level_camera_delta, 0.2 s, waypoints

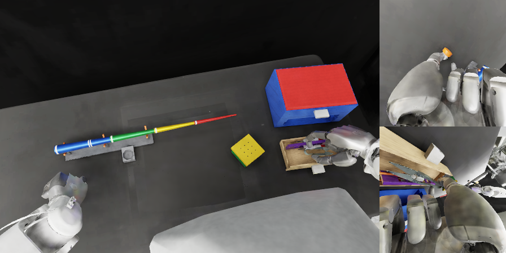R 368 810 263, -51 86 -6, 13 1 -99, 21, tips -40 -80 196, -38 -109 196, -19 -77 100, 0 -79 94, 19 -84 81. L -339 821 134, -49 87 2, 5 0 100, 34, tips -45 77 197, -42 117 197, -17 76 101, 2 78 95, 22 81 85. Camera 875, 0 92 39, 100 0 0

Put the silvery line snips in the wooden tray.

R499508500500500500479t500500500r500500500 L500500500500500500503i500500500l500500500
